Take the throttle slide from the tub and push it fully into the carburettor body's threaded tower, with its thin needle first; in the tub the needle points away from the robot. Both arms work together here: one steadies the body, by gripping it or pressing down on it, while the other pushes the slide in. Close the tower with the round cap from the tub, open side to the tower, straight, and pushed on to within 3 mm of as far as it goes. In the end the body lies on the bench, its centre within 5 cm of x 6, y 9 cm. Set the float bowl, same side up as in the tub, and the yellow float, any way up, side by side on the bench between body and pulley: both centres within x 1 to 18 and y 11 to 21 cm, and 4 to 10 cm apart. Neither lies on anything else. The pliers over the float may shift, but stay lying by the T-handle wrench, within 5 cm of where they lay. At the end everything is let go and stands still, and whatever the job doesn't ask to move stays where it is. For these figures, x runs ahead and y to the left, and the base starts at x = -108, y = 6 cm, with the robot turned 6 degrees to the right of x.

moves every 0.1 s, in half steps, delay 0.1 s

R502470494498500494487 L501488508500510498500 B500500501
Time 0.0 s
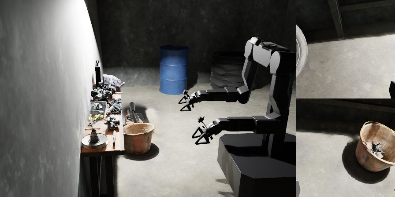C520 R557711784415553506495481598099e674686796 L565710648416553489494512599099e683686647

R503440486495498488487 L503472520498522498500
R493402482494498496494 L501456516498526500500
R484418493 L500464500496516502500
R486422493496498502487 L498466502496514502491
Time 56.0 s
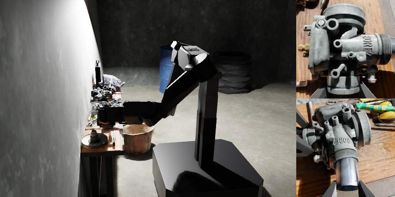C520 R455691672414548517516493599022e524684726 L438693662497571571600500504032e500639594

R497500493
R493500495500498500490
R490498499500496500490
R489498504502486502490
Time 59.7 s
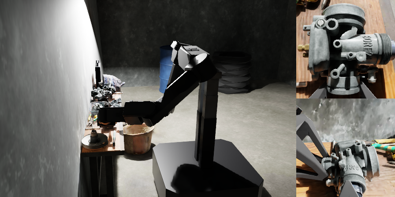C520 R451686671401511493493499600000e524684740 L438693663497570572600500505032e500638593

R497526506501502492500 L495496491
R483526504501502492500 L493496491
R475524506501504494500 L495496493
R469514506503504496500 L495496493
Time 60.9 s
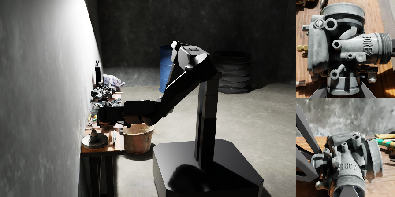C520 R447689672401514495495497600000e523684739 L439693662498570571600500504032e499637593

R548504501 L494498499
R530516502 L498492500500498486490e482478510
R519524507501500494500 L504486501502498470490e468466526
R519524507501500494500 L497486495499500467490
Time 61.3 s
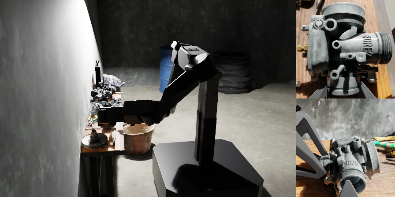C520 R452686671401512494494499600000e526685739 L440692662503570571600492504032e498636594

R519526509501500492500 L490484503499498467490
R519526507501500492500 L492482513501498468490
R513518506 L492480513500500470490
R508508501 L489486506500500484490
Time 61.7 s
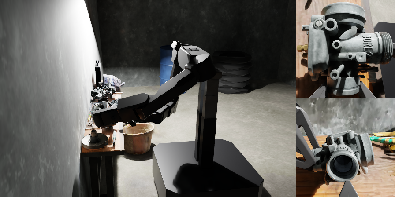C520 R454688672401513494494498600000e527685740 L442690661521566572594466504032e491630602

R504504501 L483496504
R504504501 L487492506502498516490
L486496510502500531490
L494490511507500533490
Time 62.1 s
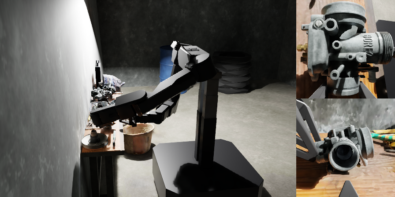C520 R454689672401514494494499600000e528686740 L439691661519570569595470505032e489628605

L503498507510500532490
L501496510505502535490
L500496512505502535490e532518458
L507500509505504521490e518508474
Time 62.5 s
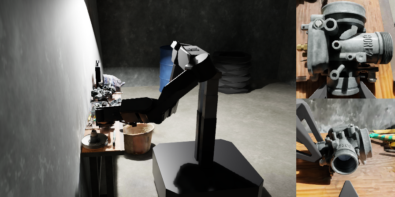C520 R454689672401514494494499600000e528686740 L437693661500572569600494506031e496634595

L511500506501506506490
L503498508
L501496510
L501496510
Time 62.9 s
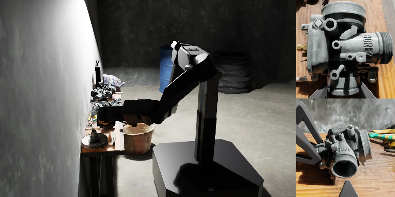C520 R455689672401514494494499600000e528686740 L438693661496572570600500505031e498635592

L501496508
L501496508
L501496508
L501496506
L501496504
L499498504
hold
R499476518 L502494502501500492490
R499452536 L504490503503500482490
R495428546 L497490504503498478490
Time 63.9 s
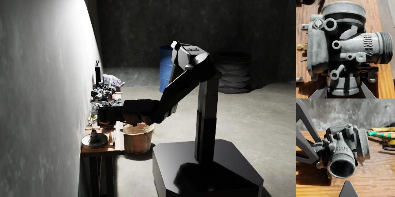C520 R455688675402517494494498600000e527685742 L440693661500571570600496504031e498635593

R492442527497500506500 L488488502500498488490
R480442529496500501514 L490486503500498488490
R469444544499500494508 L494482501501498480490
R463434557498502498506 L492482503501498480490
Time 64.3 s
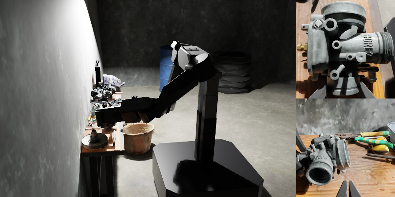C520 R456682682403522494493498600005e525683750 L441692661510570571598482504031e495633596

R451444561497504492509 L487482504501498480490
R447462559499504482511 L490480503501498480490e465460545
R443464560498504484506e466472539 L486482502499498482490
R440464562498504484513e468472540 L489482494494500483490
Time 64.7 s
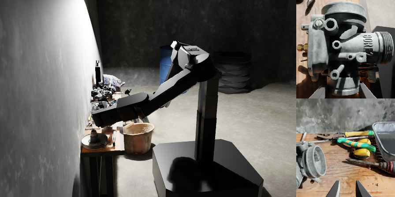C520 R449677693407535495493498600017e518678760 L442689662522565573594465503031e490629604

R444470565497506479513 L486484498499496480490
R442464564498506484507 L493490495494502483490
R440462564500506484513 L487504494489500494490
R442466562499504482513 L490498497
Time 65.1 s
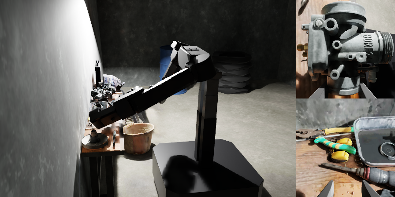C520 R442676704415553496494499600032e513673768 L443687662531561573588452503031e485626614

R440464562500504484507 L488490496
R440466566501506482513 L486490498500498512490
R440472566501506480513 L484494498499498522490e517496436
R500500500500500500507 L500500500500500500490 B500500500
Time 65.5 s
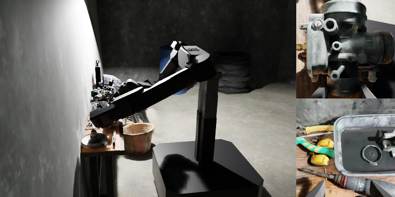C520 R433674716428569495493500600052e507665775 L443691663530569566591458503032e485625615

R500500500500500500500 L500500500500500500490
R515518480496492487500 L502540484479502503490
R487490506 L492490515508494501490
R486488510 L504492501
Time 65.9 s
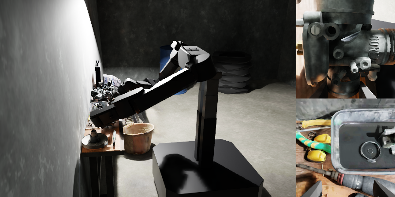C520 R435676714429571494491500600053e507664777 L443692662530569566590457504032e486625613

R487488508 L502484502
R487488508 L505486497
R489490506 L493492491
R489490504 L493492493
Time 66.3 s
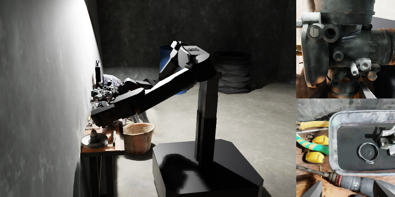C520 R434676715429570494492500600053e507664777 L445692663531569565590457503032e486626611

R494492501 L493492493
R498496502 L493490493
L493492493
L493492495
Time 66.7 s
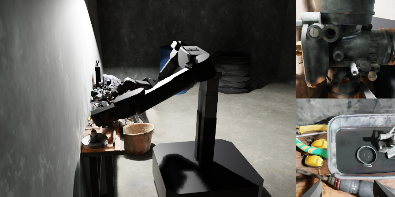C520 R433675715428570495493500600053e506664777 L445692663531569565590457503032e486626611

L494492499
L494492501
L496492501
L496494499
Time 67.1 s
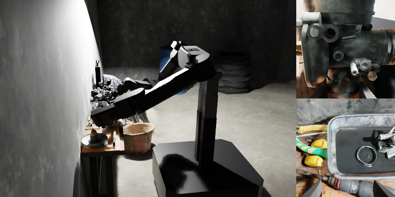C520 R433675715428570495493500600053e506664777 L444691663530569566590457503032e486625610

hold
hold
hold
R486496516501502492500 L500496500498500502490
R473494532502502486500 L498492500495502503490
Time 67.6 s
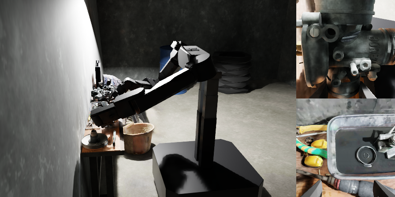C520 R433675716429570495493500600053e506663777 L443691663529569566591458504032e486625610

R459486545502504486508 L498488498491506509490
R460490549502506486508 L494488501488504512490
R463496543500504484509 L497486504488504514490
R465496543500504484506e472452526 L497488504486506516490
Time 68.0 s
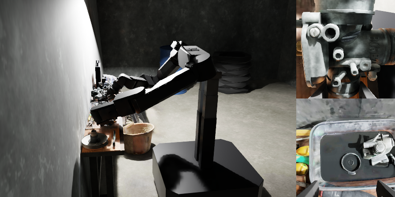C520 R427673723436577496494500600061e502657781 L442690661526576559593464506032e487622606

R463496547502506484508e470448526 L499490506483508518490
R462498549507504483506 L495494507481508519490
R469522532502502484500 L497494508481508519490
R468536528501502492500 L495496507481506519490
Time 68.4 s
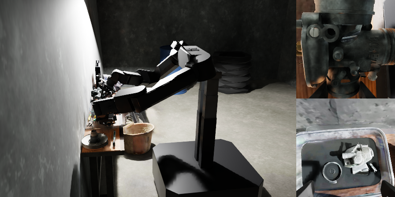C520 R420671732445583498496500600070e498649785 L441690660517587547597477507032e488619601

R476544523e497490506 L495498505481508517490
R484542516e495490503 L497498504484506516490
R491534509 L497500504488504512490
R496532499 L502504502491506509490
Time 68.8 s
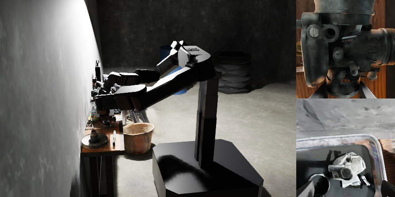C520 R415677736446584499498500600070e497648786 L439690660508593535599489506032e488617600

R499530494 L498508500491502507490
R503532492 L498506500493502505490
R506534489 L500506500493502505490
R508528485 L500510500495500503490
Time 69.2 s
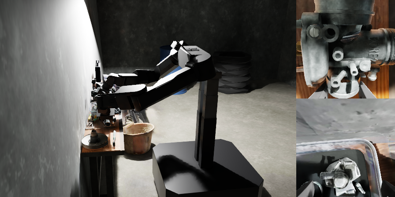C520 R413679738445584500499499600070e497648786 L439690660505595531600493505032e488617600

R510526485499498494500 L502512500
R512522486499498494500e496498497 L502518500
R512522486499498494500e496496499 L502522500
R510518487 L504520501
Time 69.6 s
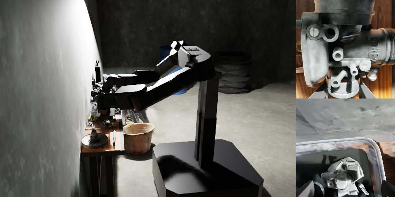C520 R413681737447585499499500600070e497648785 L438691660503595531600495505032e488617600

R503508492 L506518501
R503506494 L506518501
R503506496 L504518501
R503504496 L506518501
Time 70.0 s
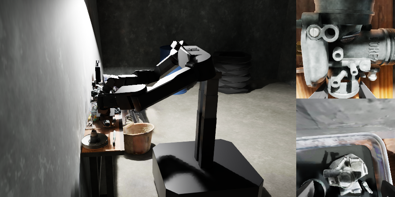C520 R414683736448585499498500600070e497648785 L438691660503595531600495505032e488617600

L504512499
L504506501
L502504500
L502504500
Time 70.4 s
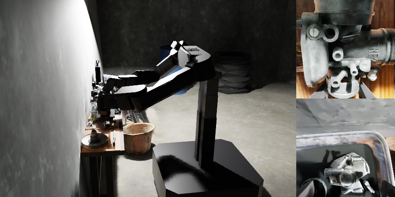C520 R414683736448585499498500600070e496648784 L438692660503595530600495505032e488618600

L502504500
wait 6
R496506497500512502500 L502500502500502500516
R494514497500524502500 L502500502500502500516
R492522487500514502500 L502500502500500500515
R492524487 L500496502
R492524503 L500484498
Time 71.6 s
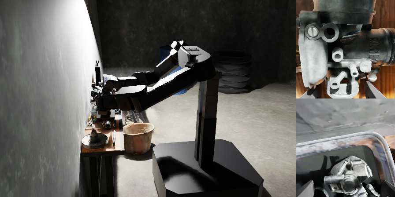C520 R413685735446584504508501600070e495650781 L439693660503595530600495505046e488618600

R491526507 L497476490
R494526499 L498464488
R496522497 L496458483
R496518499 L495460479
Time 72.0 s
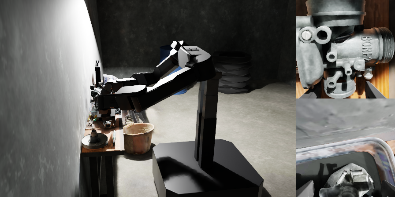C520 R410689736446584505508500600070e495651780 L440691660505595530600494504046e488618599

R500514500 L496468475
R502508500 L497472479
R502504498 L494470483
R504504499 L495470481
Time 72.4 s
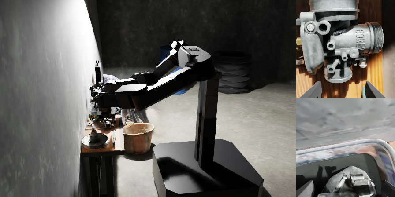C520 R410690736446584505508499600070e495651779 L440687659505595530600494504046e489615597

R502504498 L495470479
R502504498 L495472479
R502504498 L494476483
R504504501 L494482487
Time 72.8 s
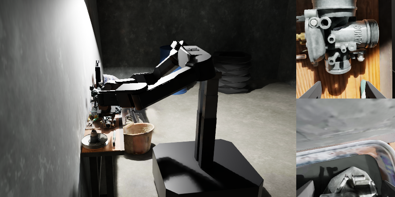C520 R409690735446584504508500600070e495651779 L440684657505595530600494504046e489614595

R504504503 L496486487
R504504501 L494486487
R504504501 L494486487
L494486487
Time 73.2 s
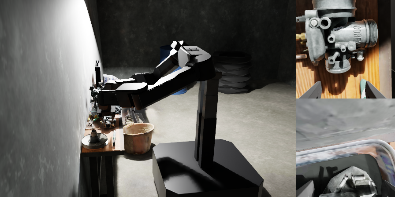C520 R410690736446584504509500600070e495652779 L440684657505595530600494504046e489613595

L496490489
L497494493
hold
hold
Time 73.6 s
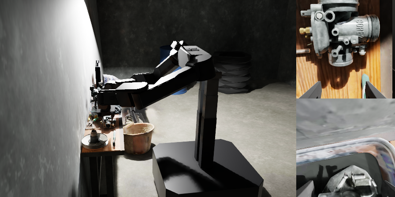C520 R410691736447584504509500600070e495652779 L440683656504595530600495504046e490612593

R500498500500500500460 L511486481514498502500
R500498500500500500460 L525476465530496504500
R500500500500500500460 L533474442533492507500
R498498500500500500460 L541488441532492505500
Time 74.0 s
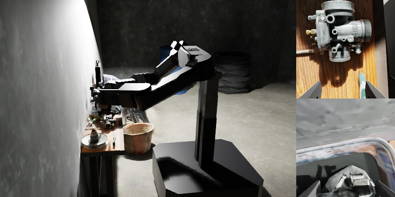C520 R410691736446584505509500600056e495652779 L441677652499590543600498506046e495612586

R500500500500500500460 L546488458534496503500
R498498500 L542482464536498503500
L539480457534496505500
L536484451532492505500
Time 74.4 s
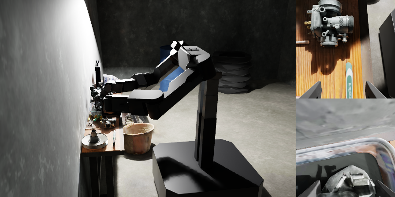C520 R410691736446584504509500600056e495652779 L449671642493574567599500510046e510617570

L539484451534494503500
L537484453534494503500
L533486456530494504505
L528490462524496503505
